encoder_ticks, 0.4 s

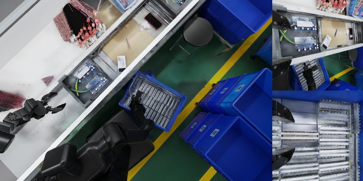R joints 30 -23 -4 -78 -84 8 -36, 110 -486 300, 13 -32 -94, -93 -37 -1, 36. L joints 25 159 58 -106 116 31 -31, 368 -110 1014, 4 -64 -77, -100 -1 -4, 41. Camera 70 -437 1828, 7 -6 -100, -63 -77 0
2394,1785,1998,1163,1097,2139,1638,36,2333,3855,2703,843,3369,2399,1690,41

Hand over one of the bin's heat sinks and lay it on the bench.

2349,1798,2014,1236,1114,2126,1662,37,2333,3855,2703,843,3369,2399,1690,42
